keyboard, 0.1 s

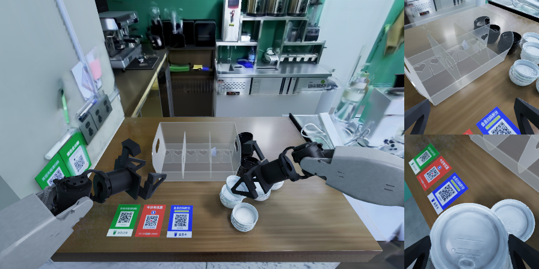R 117 470 403, -68 70 23, 58 30 76, 80. L -146 424 414, 57 39 72, 78 1 -63, 89. Base. Camera 635, 0 58 81, 100 0 0

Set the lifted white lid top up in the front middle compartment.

R> a10 r8 w6 k1 j4 x5 L> d13 w3 i1 e3 l1 x1
